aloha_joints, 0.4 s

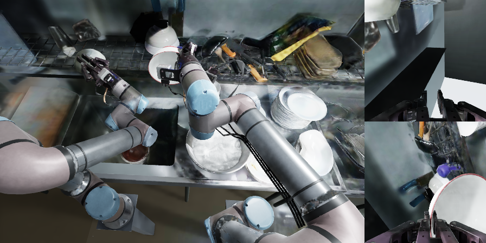R joints 116 -106 112 -170 -101 -56, 460 20 557, 93 26 -26, -35 44 -83, 7. L joints 58 -94 132 -139 29 -70, 493 426 490, 39 79 48, -92 38 12, 21. Camera -131 -24 1002, 55 4 -83, 6 -100 -1
[1.018, -1.642, 2.308, -2.424, 0.504, -1.217, 0.24, 2.030, -1.847, 1.951, -2.974, -1.756, -0.969, 0.08]

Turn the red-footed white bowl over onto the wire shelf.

[0.559, -2.162, 2.346, -2.389, -0.097, -0.958, 0.25, 2.030, -1.847, 1.951, -2.974, -1.756, -0.969, 0.00]
